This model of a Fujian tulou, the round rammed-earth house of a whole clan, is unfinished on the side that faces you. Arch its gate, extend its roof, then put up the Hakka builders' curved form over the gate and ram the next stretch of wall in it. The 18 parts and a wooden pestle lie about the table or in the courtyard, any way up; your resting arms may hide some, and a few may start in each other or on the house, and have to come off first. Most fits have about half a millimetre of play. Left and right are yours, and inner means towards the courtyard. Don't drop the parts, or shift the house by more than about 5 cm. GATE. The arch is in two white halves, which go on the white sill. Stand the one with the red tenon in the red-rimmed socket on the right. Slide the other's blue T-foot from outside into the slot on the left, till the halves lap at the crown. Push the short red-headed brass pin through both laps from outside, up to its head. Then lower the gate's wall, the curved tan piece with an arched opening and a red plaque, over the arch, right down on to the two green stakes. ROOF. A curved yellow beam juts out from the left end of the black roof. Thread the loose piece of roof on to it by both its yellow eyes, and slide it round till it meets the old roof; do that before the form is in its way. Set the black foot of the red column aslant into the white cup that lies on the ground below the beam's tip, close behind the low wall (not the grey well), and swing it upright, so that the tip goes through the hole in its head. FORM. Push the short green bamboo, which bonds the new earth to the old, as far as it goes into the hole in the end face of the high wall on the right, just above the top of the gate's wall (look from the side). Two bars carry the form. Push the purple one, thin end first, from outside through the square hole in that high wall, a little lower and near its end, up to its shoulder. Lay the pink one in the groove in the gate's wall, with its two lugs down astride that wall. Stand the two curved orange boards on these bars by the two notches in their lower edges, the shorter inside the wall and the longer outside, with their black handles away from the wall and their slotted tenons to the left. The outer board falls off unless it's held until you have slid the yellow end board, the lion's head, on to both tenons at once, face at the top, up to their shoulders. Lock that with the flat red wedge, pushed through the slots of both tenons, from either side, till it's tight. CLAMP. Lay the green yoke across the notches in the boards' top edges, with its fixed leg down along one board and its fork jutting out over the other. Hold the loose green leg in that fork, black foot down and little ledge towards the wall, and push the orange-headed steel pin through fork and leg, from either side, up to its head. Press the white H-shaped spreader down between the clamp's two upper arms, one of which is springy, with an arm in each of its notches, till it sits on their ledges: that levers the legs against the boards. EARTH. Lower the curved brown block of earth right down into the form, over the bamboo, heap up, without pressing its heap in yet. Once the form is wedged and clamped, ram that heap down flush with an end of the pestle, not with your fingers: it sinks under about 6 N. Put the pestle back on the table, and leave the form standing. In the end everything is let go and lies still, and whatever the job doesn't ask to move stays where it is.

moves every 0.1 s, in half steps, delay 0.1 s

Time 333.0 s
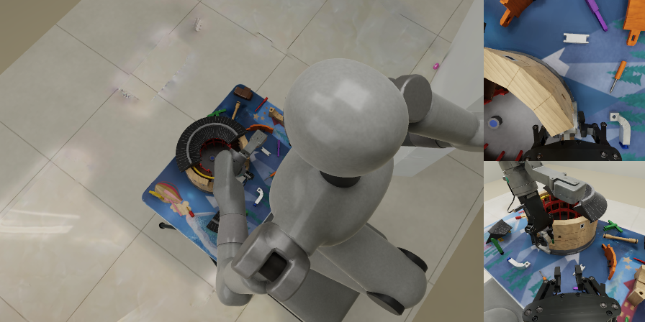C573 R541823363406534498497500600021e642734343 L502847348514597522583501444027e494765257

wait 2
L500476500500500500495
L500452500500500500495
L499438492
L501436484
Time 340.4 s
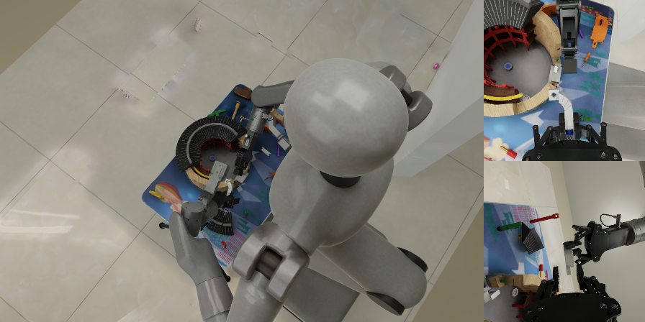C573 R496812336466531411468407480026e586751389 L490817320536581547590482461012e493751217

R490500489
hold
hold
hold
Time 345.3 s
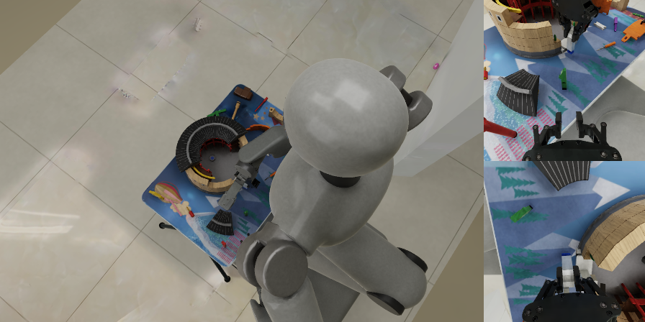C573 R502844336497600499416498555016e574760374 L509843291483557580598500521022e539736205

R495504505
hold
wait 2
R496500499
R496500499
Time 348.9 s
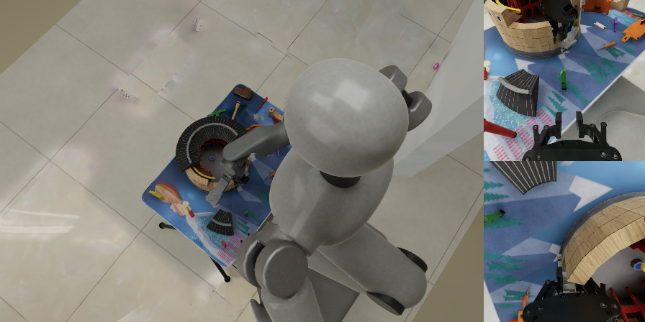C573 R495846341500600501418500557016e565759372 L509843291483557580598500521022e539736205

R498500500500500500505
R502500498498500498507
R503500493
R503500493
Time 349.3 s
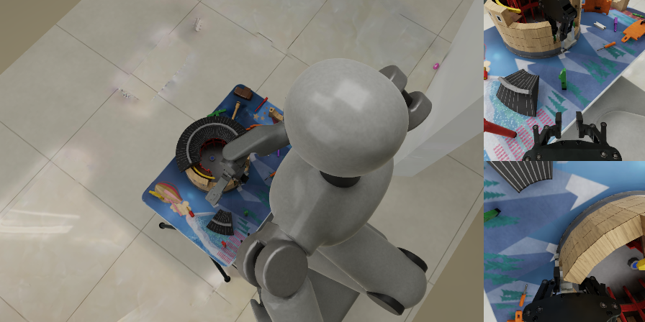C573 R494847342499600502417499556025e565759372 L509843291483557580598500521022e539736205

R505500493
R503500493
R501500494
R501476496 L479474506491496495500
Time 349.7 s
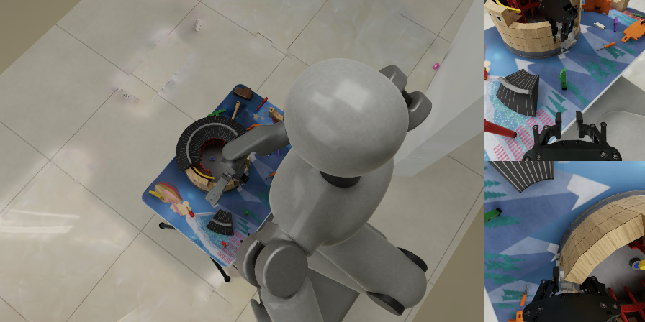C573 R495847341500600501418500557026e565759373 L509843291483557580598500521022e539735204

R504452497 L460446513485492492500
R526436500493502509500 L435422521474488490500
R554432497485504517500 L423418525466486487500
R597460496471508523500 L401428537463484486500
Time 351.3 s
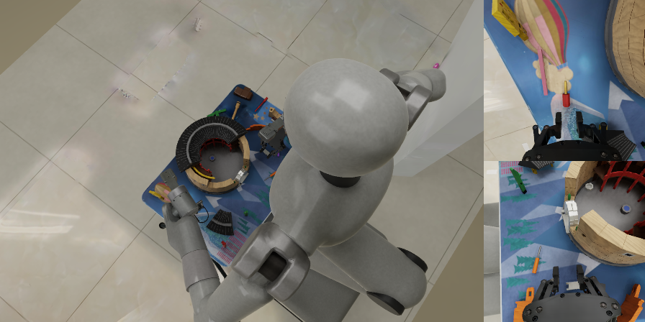C573 R520839363456577453427500569026e617745381 L455847309496600505582500558022e482756235

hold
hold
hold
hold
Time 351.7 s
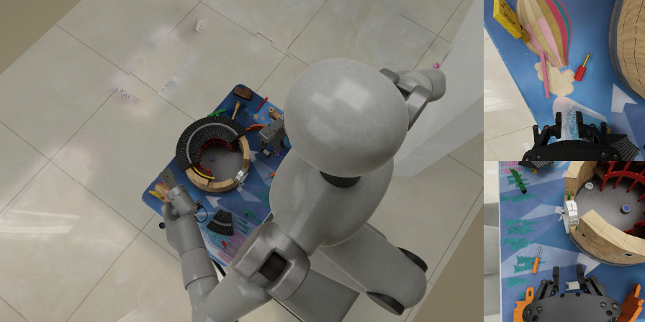C573 R520839363456577453427500569026e617745381 L455848310496600505582501558022e481756236

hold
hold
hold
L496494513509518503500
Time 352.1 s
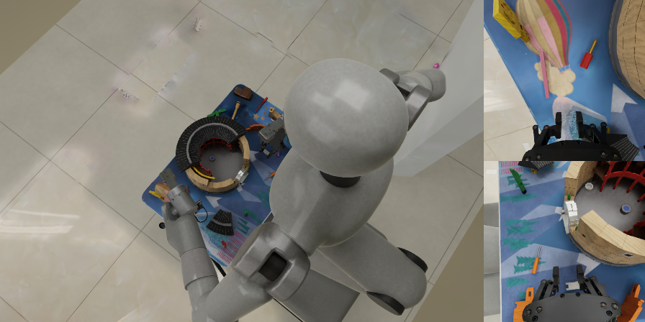C573 R520839363456577453427500569026e617745381 L455848310496600505582501558022e480755236

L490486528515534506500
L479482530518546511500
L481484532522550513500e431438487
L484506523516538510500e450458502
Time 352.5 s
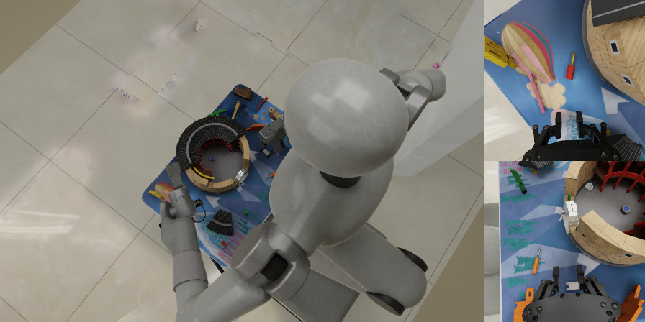C573 R520839363456577453427500569026e617745381 L454846316495598519594498535022e472749234

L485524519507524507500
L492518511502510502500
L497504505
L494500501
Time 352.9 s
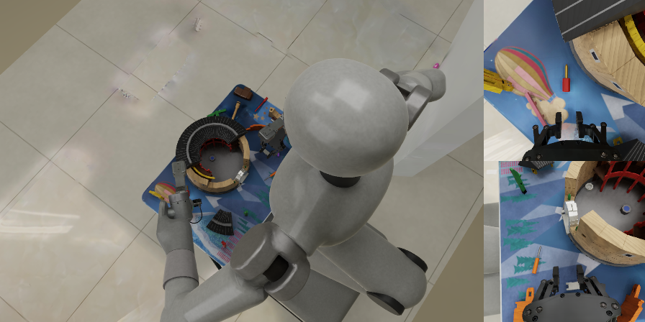C573 R520839363456577453427500569026e617745381 L452848319495597525598500521022e466745235

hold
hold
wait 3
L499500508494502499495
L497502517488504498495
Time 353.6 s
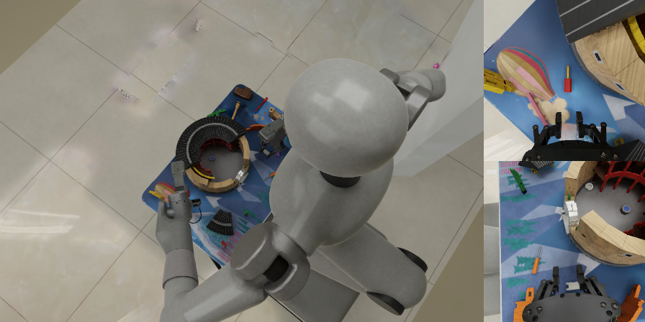C573 R520839363456577453427500569026e617745381 L452849319495597524598500521021e466745236

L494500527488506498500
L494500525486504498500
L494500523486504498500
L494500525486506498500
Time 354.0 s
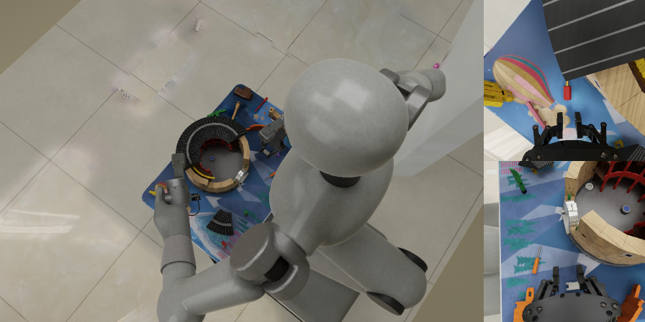C573 R520839363456577453427500569026e617745381 L451849323497599514598500518018e464746245

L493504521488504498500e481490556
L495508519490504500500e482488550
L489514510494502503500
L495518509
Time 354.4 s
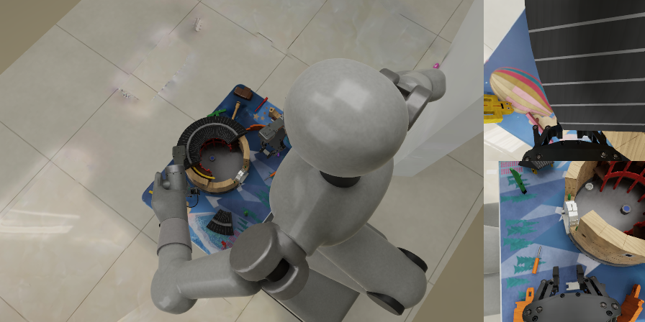C573 R520839363456577453427500569026e617745381 L451850327499600507599500515018e461745255

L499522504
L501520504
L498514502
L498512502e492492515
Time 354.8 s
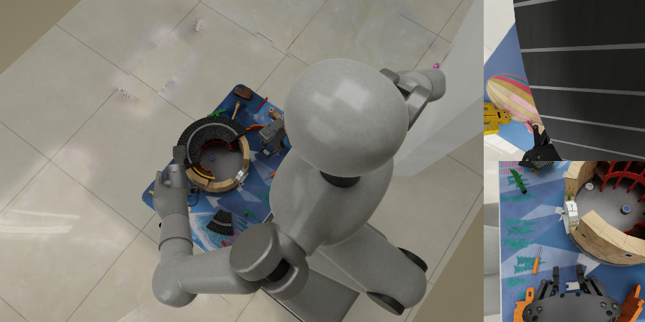C573 R520839363456577453427500569026e617745381 L450854328498600506599501515018e462746259

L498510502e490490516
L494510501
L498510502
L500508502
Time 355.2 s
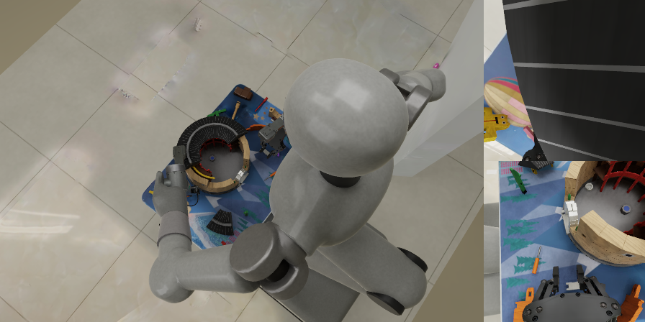C573 R520839363456577453427500569026e617745381 L450856329498600507599501515018e461745261

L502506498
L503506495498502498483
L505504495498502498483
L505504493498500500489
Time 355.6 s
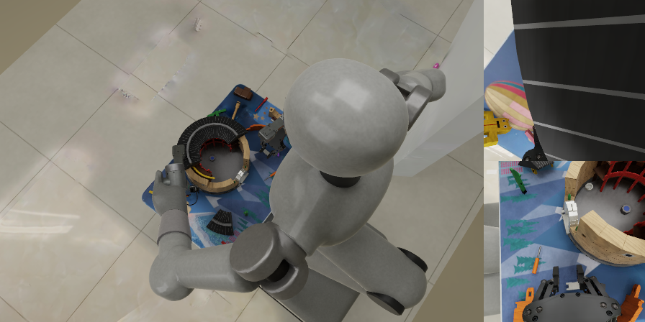C573 R520839363456577453427500569026e617745381 L449857330498600507599500515012e461745262

L505504493498500500489
L507504493498500498489
L507504493
L507504495
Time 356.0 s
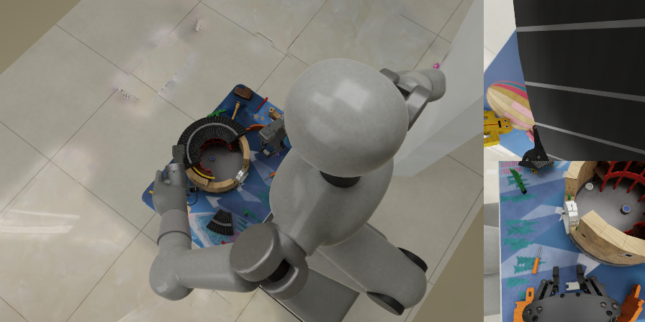C573 R520839363456577453427500569026e617745381 L449857330498600507599501515012e461745262

L507504495
L507504493
L507504493
L507504493
L507504493
L507504493
L507504493
L507504493
L507504493
L507504493
L507504493
L504482485
L499460480
L500428486507492493490
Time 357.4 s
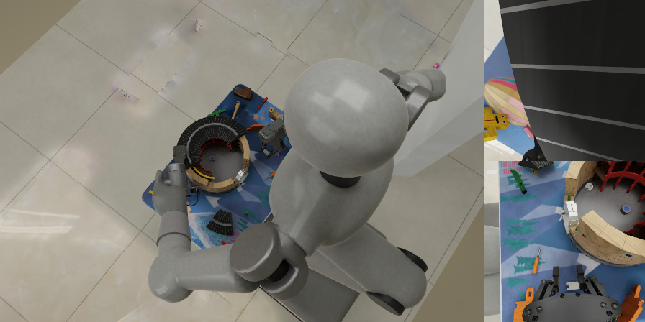C573 R520839363456577453427500569026e617745381 L450855328499600505599500514012e460744259

L507404495516486485490
L516404497519482483490
L523412502519480481490
L529420505519478479490e494470438
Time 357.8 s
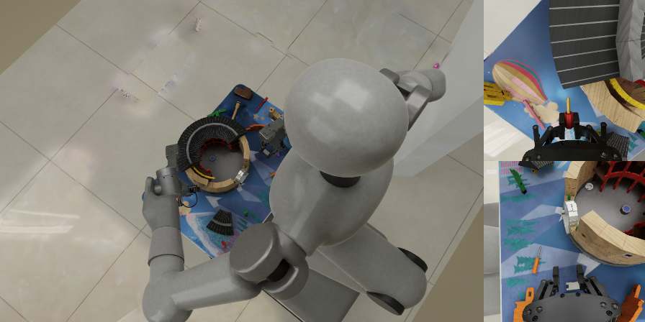C573 R520839363456577453427500569026e617745381 L454838327510598515596487523012e458740246

L530424507521478480490e495466442
L534432507521480482490
L544438507521478478490
L558448509522474474490
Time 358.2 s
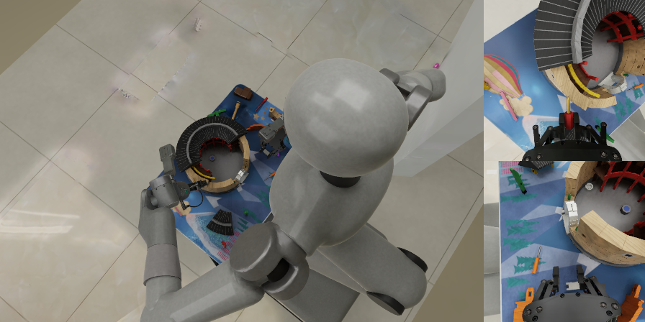C573 R520839363456577453427500569026e617745381 L463823328522592532588467534012e459735234

L569454511524472474490
L589472512527470469490
L604486513531466465490
L611516510530466461490
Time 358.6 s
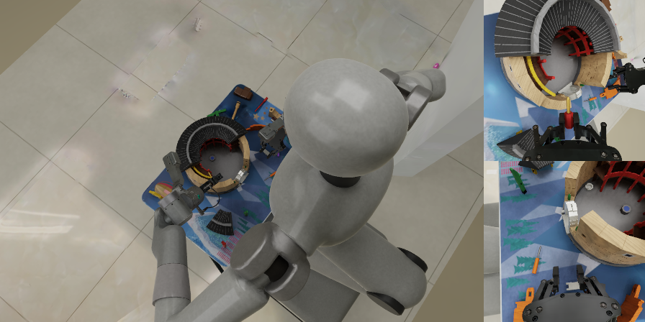C573 R520839363456577453427500569026e617745381 L480815332531578554570442542012e465735224

L609538510530466461490
L600570506528468463490
L592590503526470463490
L571600502519476470490
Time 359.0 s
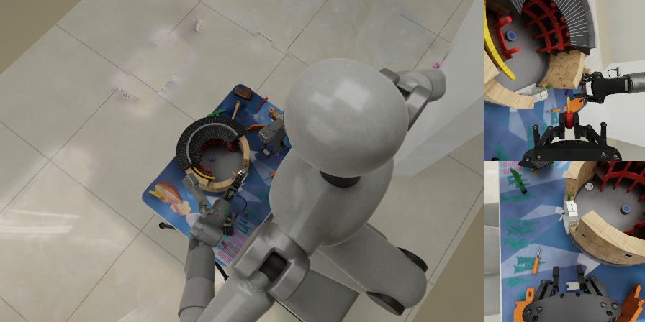C573 R520839363456577453427500569026e617745381 L500823336533552578541417538012e476742220

L558600505516478475490
L528578512512484484490
L509564515504492489490
L492532513
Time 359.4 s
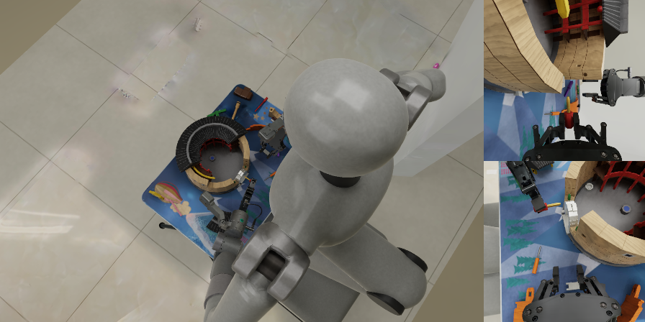C573 R520839363456577453427500569026e617745381 L509840337530538588523408532012e488755227

L495510507e513510508
Le510502498
L492500503
L490500504
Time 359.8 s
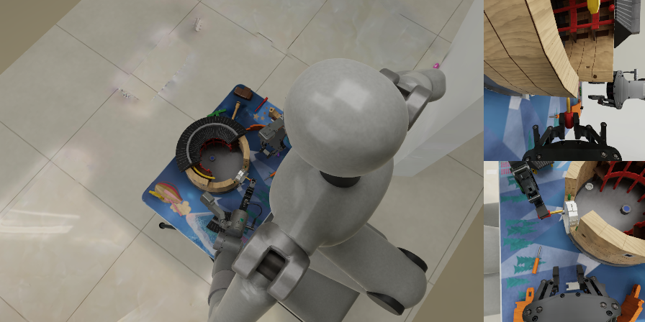C573 R520839363456577453427500569026e617745381 L510843338530537588521408532012e490757230

L490498502
L492498501
L496500501
hold
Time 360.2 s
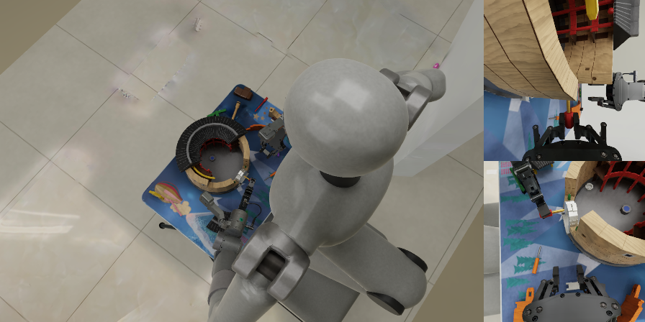C573 R520839363456577453427500569026e617745381 L509842339530537588521408532012e490757230

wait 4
L496500503
L493500505500502500490
L493498505
L491498510
L493498509
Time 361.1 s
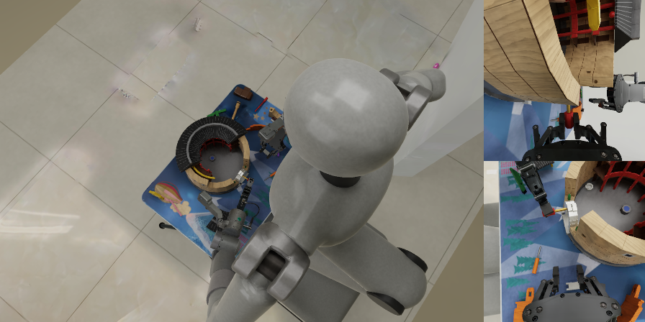C573 R520839363456577453427500569026e617745381 L507843339530538588522408532012e489757231

L493498507
L495496505
L495496505
L495498505
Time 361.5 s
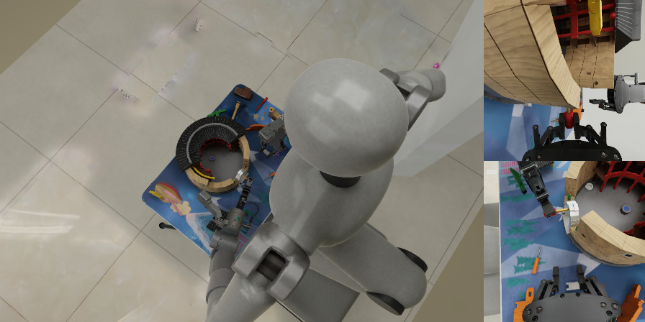C573 R520839363456577453427500569026e617745381 L507843340531538587522408532012e489757231

L497498505
L496498503
hold
hold
hold
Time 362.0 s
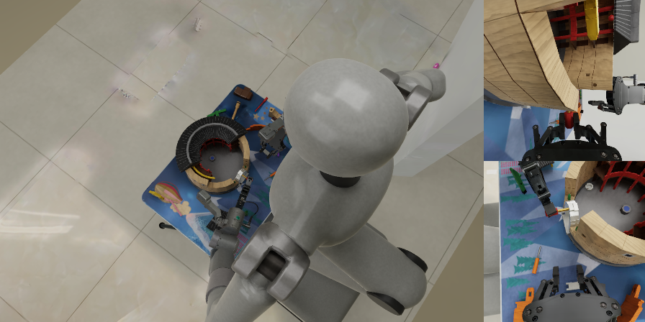C573 R520839363456577453427500569026e617745381 L507843340530537588522408532012e489757231

hold
L495500505500500500508
L489500510
L486500512
L493500507
L495500505
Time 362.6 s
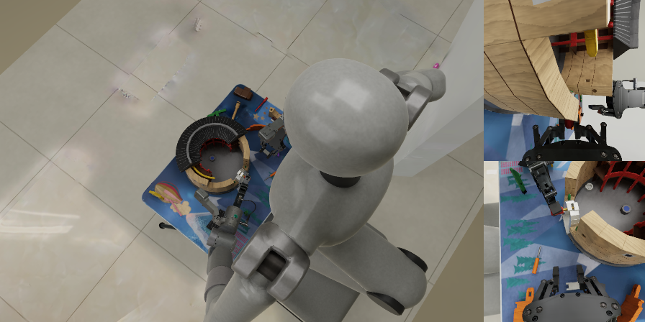C573 R520839363456577453427500569026e617745381 L504842342530537588522408532012e488758232

L495500505
L493500507
L491500510
L495500507
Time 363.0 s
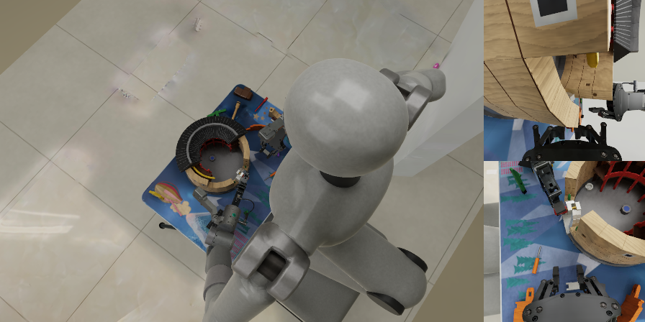C573 R520839363456577453427500569026e617745381 L503843343530537588522408532012e488758233

hold
hold
hold
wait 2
L500500500500500500514
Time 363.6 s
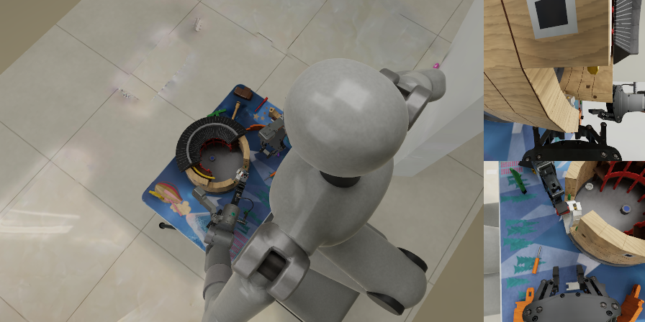C573 R520839363456577453427500569026e617745381 L503843343530537588522408532012e488758234

hold
L500500500500500500508
hold
hold
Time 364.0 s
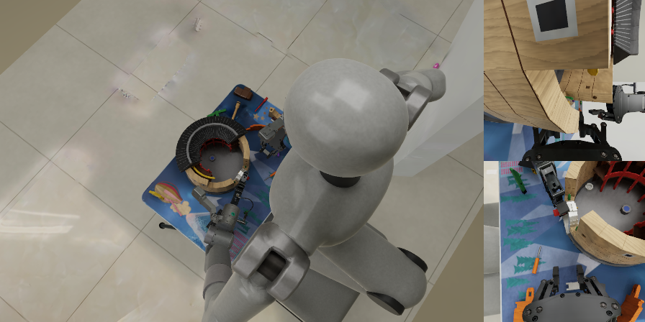C573 R520839363456577453427500569026e617745381 L502843343530537588522408532024e487758234

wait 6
L496492476
L493484457502502500500
L494490461
L513500482493498507481
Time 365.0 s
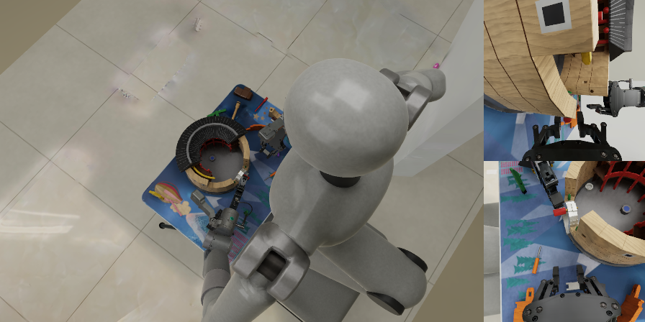C573 R520839363456577453427500569026e617745381 L502841339531537588522407531024e487756230

L528504495488494512481
L534504494490494512489
L526502496493494509500
L521504494493496507500
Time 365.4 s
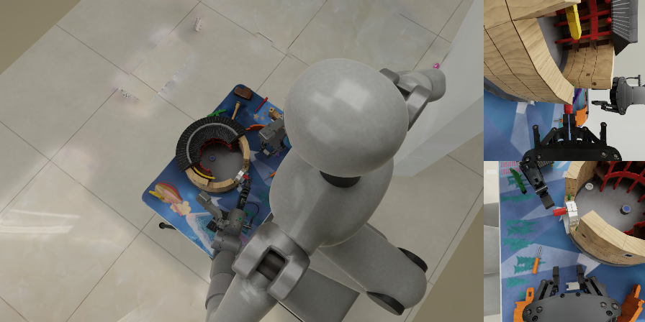C573 R520839363456577453427500569026e617745381 L506841338524544586527412538001e489755226

L515502495495498505500
L510504500496498503500
L509508503494498503500
L511506506494498503500
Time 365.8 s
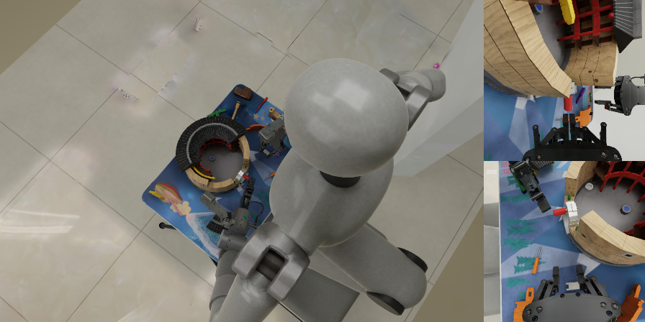C573 R520839363456577453427500569026e617745381 L507842338520548585530414542001e490755225

L511504508494498503500
L513506506494496503500
L511504504
L510502500
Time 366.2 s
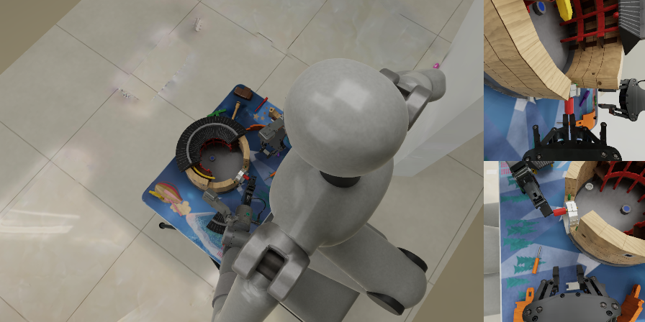C573 R520839363456577453427500569026e617745381 L508843340516552584530416546001e492756226

L508502499
L506502497
L506502497
L506502497
L504502497
hold
